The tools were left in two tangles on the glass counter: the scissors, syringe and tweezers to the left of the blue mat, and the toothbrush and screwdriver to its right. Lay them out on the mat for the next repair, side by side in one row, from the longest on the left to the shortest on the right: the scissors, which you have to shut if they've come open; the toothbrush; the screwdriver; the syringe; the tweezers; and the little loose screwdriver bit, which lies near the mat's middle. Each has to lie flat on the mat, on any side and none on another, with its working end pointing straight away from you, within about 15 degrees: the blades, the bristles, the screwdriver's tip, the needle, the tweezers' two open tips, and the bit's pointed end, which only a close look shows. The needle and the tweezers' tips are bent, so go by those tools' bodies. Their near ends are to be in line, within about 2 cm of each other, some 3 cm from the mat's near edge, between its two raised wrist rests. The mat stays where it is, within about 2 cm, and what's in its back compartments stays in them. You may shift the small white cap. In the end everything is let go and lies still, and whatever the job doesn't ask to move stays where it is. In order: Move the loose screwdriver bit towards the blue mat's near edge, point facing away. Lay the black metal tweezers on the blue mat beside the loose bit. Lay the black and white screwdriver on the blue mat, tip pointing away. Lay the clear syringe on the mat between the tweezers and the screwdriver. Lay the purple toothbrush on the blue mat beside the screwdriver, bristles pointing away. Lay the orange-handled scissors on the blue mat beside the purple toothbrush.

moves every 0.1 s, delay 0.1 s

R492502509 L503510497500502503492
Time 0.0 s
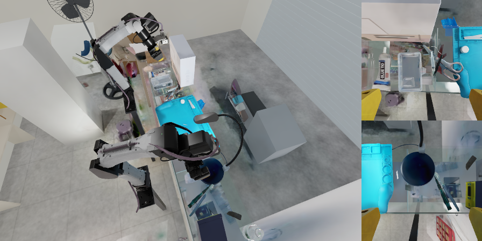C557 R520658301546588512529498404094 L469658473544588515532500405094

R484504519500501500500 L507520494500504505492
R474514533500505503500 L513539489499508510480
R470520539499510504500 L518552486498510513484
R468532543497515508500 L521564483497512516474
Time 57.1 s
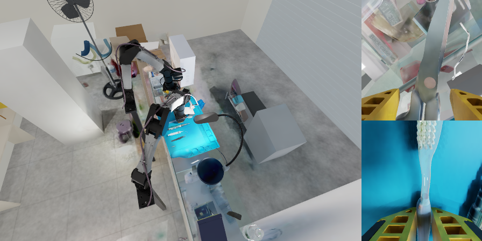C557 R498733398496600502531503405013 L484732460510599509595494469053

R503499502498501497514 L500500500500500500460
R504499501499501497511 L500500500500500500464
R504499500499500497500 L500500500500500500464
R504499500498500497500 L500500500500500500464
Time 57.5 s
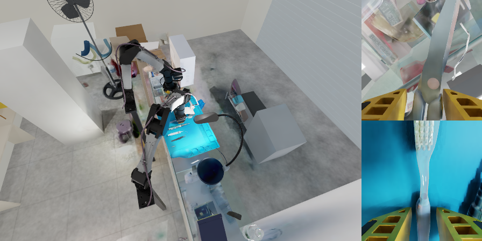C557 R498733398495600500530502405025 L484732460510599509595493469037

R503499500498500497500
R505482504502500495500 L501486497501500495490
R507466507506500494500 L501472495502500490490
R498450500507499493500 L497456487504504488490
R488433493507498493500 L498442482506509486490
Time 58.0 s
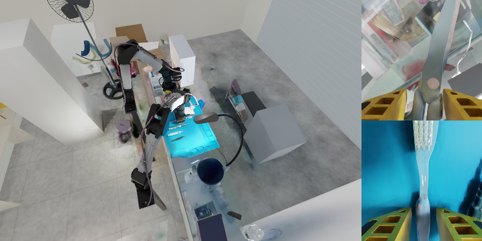C557 R498732398496600501530502405025 L482730459513599509595491469037

R477431473504498494500 L507446462507520491490
R468442458500498496500 L516455448507528497490
R474460441497499497500 L524471436508535501490
R485471434498500496500 L530478434509537500490
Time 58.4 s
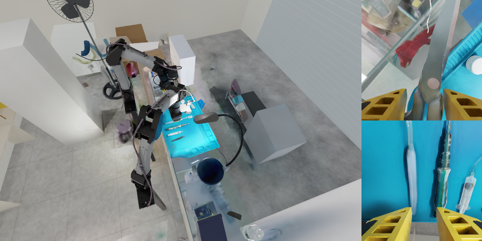C557 R490715388497600503531504405025 L483716445520598509585487449037

R493477429500500496500 L523490433510538501490
R499478428502500495500 L519496433511538501490
R506480425502499494500 L513511445510532501490
R507482424501498494500 L509525458509527501490
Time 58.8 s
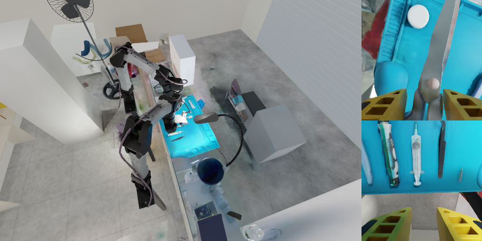C557 R484710364496600500529501404025 L488717422519598508558495419037

R515484426501497493510 L509526481507516500490
R520485427501496492510 L508522498505508499490
R525486428500495491513 L506517506504504499490
R526487427499494491509 L505514505504502499490
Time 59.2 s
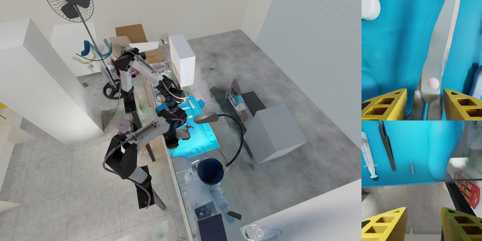C557 R488705340501600504525504403037 L491726414520598509544499410037

R527488429500493492513 L504513505503502500490
R525489431500491492509 L504513505503501499490
R528484439500489490510 L503511503502501500490
R530479446500488488507 L501511501500502500490
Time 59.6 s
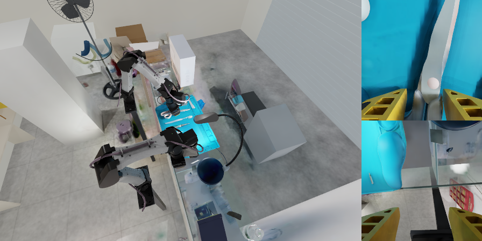C557 R499702316509599506521504402053 L492731415520598509543500410037

R519489458498489494506 L500515502
R510498468497491498500 L498518502
R506499484498492499500 L497517502
R504498493499494499500 L497517502
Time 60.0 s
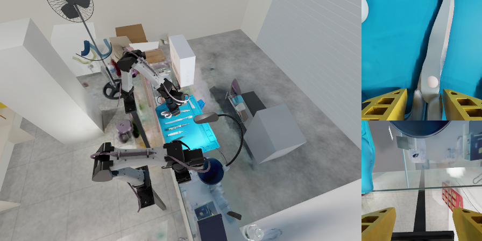C557 R503701301512599504524501403060 L492731415522597509542499409037

R503497498500495499500 L497517502501500503490
R503497499500497498500 L496517502501500503490
R503497499 L497517502501500503490
R503496500 L497517502501500503490
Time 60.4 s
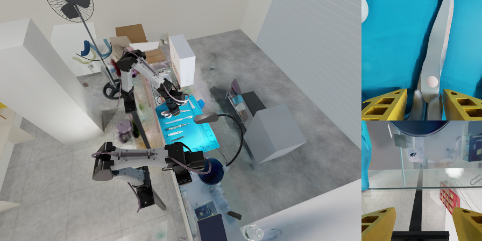C557 R503702300511599504527500404060 L492731415522597509542498409037

R502497499 L497517502501500503490
R502497499 L497517502501500503490
R502497499 L497517502501500503490
R502497499 L497517502501500503490
R502497499 L497517502501500503490
R502497500 L497517502501500503490
R502497500 L497517502501500503490
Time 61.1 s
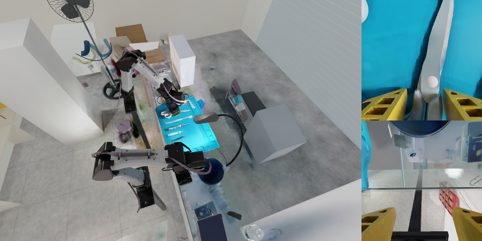C557 R504702300511599504528500404060 L492731415522597509542498409037

R502497500 L497517502501500503490
R502497500 L497517502501500503490
R502497500 L497517502501500503490
R502497500 L496517502501500503490
R502497500 L497517502501500503490
R502497500 L497517502501500503490
R502497500 L497517502501500503490
R502497500 L497517502501500503490
R502497500 L497517502501500503490
R502497500 L497517502501500503490
R501498500 L497517502501500503490
L497517502501500503490
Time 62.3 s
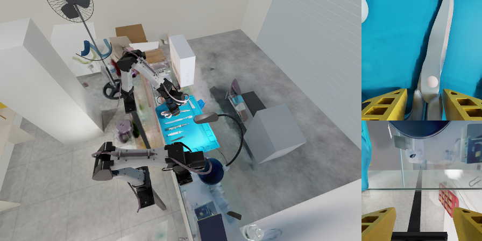C557 R504701300512599504529500404060 L492731415522597509542498409037

L497517502501500503490
L497517502501500503490
L498509501501500503490
L499500500501500503490
L500500500501500503518
L501500499501500502518
L501500499501500501516
L502497499
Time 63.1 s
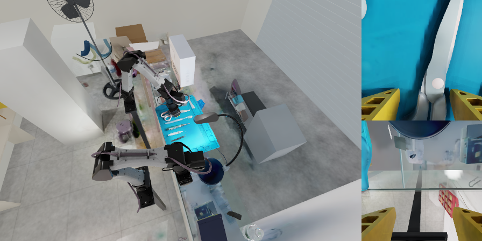C557 R504701300512599504529500404060 L491733415520597509542500409053

L503496499
L503496499
L507481497498500495500
L510467496497500491500
L512445495494500492500
L514425494491501494500
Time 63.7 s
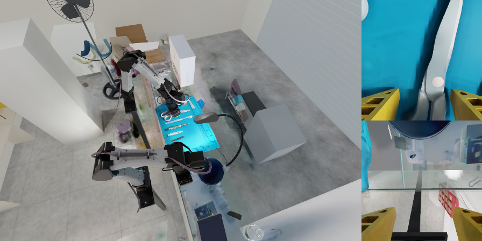C557 R504701300513599504529500404060 L491730415521597509542499409053

L499431501490502508500
L482445507491505520500
L459461519494508515500
L450471526497510504500
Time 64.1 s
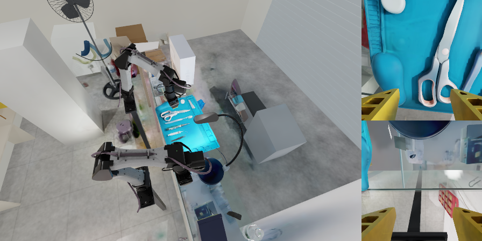C557 R504701300513599504529500404060 L485713419504600504543502410053

L441472533500511496500
L442470536501511491500
L451475535503510490505
L455481534504510491505
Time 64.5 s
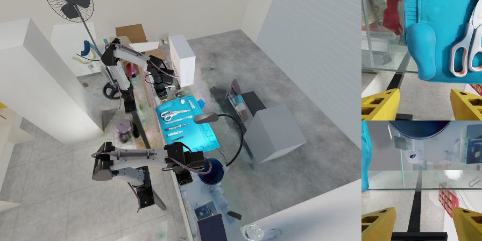C557 R504701300513599504529500404060 L469706429504600502538500407053

L468489524504509494500
L479494516502508496500
L490497508502507499500
L494498504502505500500
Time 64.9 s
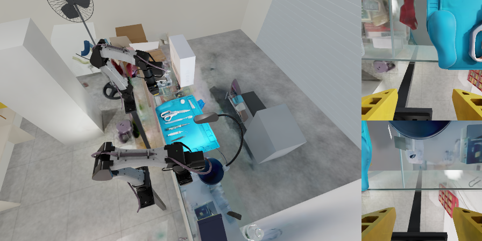C557 R504701300513599504529500404060 L457702438512599503532499405058

L496497502501504499500
L496497502
L496496501
L497496501
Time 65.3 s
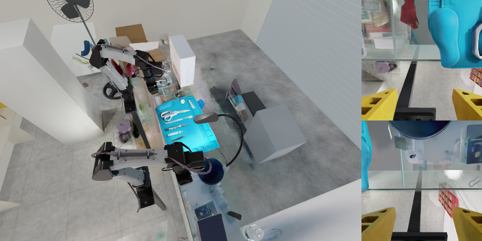C557 R504701300513599504529500404060 L456702438512599503529499404058

L497496501
L497496501
L497496501
L497496501
L497497501
L498498501
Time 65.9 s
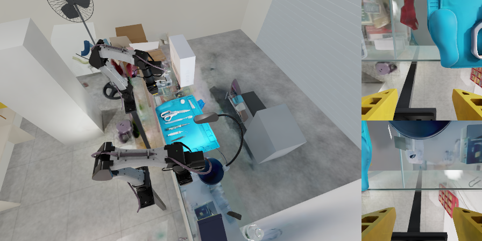C557 R504701300513599504529500404060 L456702438513599503528499404058

hold
hold
hold
hold
